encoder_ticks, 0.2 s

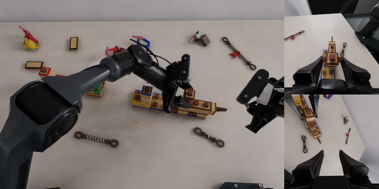R joints -5 56 -39 -2 44 -51, 250 -293 196, 57 3 -82, 68 -57 46, 47. L joints -40 130 -95 -62 54 99, 297 -139 113, -17 -75 -64, -98 22 1, 53. Camera -4 8 698, 47 -1 -88, -2 -100 0
1995,2680,1603,2028,2547,1462,47,1590,3522,970,1344,2663,3171,53

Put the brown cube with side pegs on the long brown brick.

1995,2680,1603,2028,2547,1462,48,1590,3522,970,1342,2662,3172,13
